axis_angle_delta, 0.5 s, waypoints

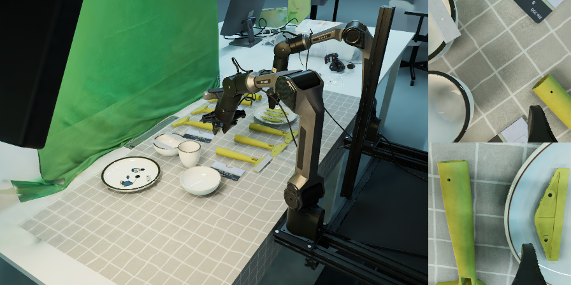R 336 -208 86, 4 8 -100, 13 -99 -8, 44. L 367 141 117, 38 -20 -90, -57 -82 -6, 28. Camera -250 1087 746, 48 -71 -52, -83 -56 0

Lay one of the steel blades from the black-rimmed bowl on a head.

right position: 0.0 0.0 0.0; rotation: -0.95 -0.16 -0.27 0.1; gripper: 4.4
left position: 9.7 3.6 2.9; rotation: -0.17 -0.10 0.98 30.5; gripper: 2.7
